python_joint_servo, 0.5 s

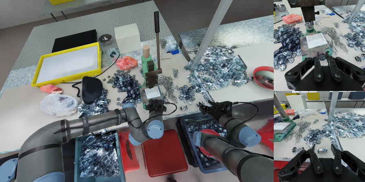R joints -89 -126 -124 33 110 -16, 641 -511 73, 74 35 -57, 43 -90 0, 61. L joints -141 -145 -66 -30 128 -49, 567 -188 79, 72 8 -69, 12 -99 0, 27. Camera 265 -210 822, 44 21 -87, 24 -96 -12
right.servo_j([-1.558, -2.206, -2.169, 0.575, 1.922, -0.272])
right.gripper.move(0.061)
left.servo_j([-2.469, -2.535, -1.154, -0.526, 2.232, -0.859])
left.gripper.move(0.027)

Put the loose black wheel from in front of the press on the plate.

right.gripper.move(0.062)
left.servo_j([-2.394, -2.563, -1.053, -0.584, 2.221, -0.834])
left.gripper.move(0.000)
